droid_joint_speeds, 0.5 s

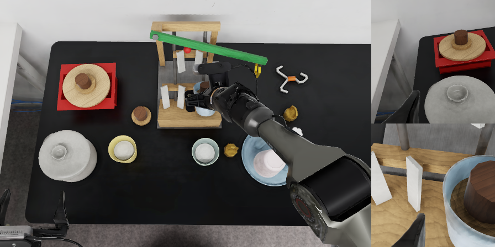R joints 28 123 -80 -9 26 28, 441 -77 124, 40 13 -91, 14 -99 -9, 96. L joints 2 0 5 0 18 8, 177 305 241, 94 4 -33, -2 -98 -18, 100. Camera 149 -6 859, 28 -1 -96, -2 -100 0

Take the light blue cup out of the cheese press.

[0.00, 0.10, -0.06, -0.02, -0.04, 0.02, 0.06, 0.00, 0.00, 0.00, 0.00, 0.00, 0.00, 0.00]
